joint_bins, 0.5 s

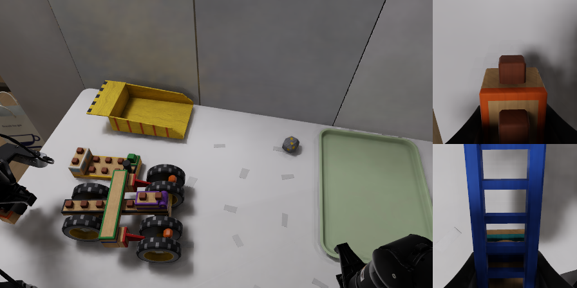R joints 30 82 -31 -3 43 95, 166 -212 65, 0 0 -100, -89 -46 0, 31. L joints 43 100 -49 -2 42 47, 207 497 53, 1 1 -100, -5 -100 -1, 31. Camera -20 -9 693, 61 14 -78, 22 -97 0

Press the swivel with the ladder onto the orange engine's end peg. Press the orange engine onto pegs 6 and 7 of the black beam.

119 140 90 185 151 98 0 99 113 126 110 121 144 0
